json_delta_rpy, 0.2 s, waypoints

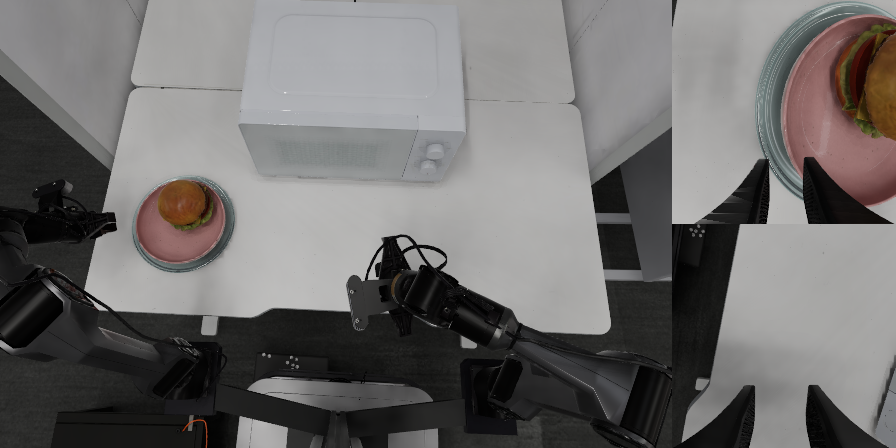R 166 -72 220, 26 17 -95, 94 20 29, 28. L 275 512 120, 30 -24 -92, 19 -93 31, 19. Camera 14 4 1000, 31 2 -95, 5 -100 -1

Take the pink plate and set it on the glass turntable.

{"done": true}
